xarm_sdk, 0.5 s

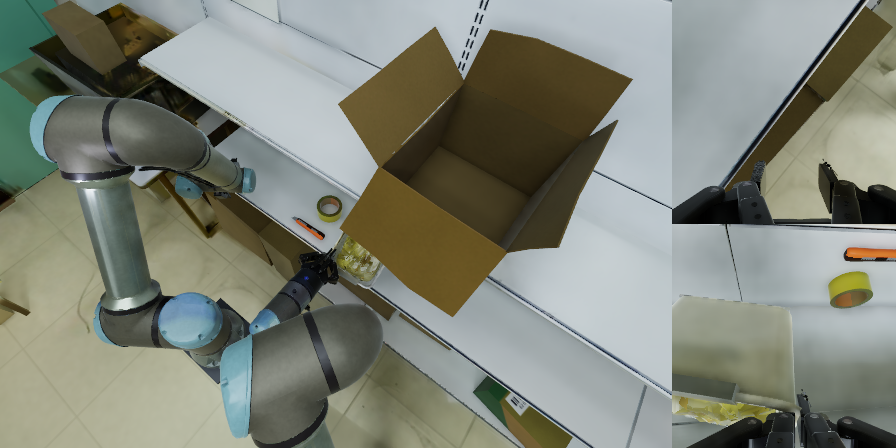R 367 206 271, 93 12 -35, -11 99 6, 5. L 385 717 123, 12 5 -99, -78 -62 -13, 47. Camera 51 -58 1172, 39 30 -87, 61 -79 0
right.set_servo_cartesian([366.9, 205.7, 271.2, 171.0, 69.0, 177.7])
right.set_gripper_position(51)
left.set_servo_cartesian([385.3, 717.4, 122.9, -172.7, -2.2, -51.9])
left.set_gripper_position(452)

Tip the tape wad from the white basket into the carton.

right.set_servo_cartesian([210.8, 169.1, 412.8, 139.5, 59.1, 158.5])
right.set_gripper_position(0)
left.set_servo_cartesian([385.1, 717.2, 122.7, -172.7, -2.2, -51.9])
left.set_gripper_position(448)
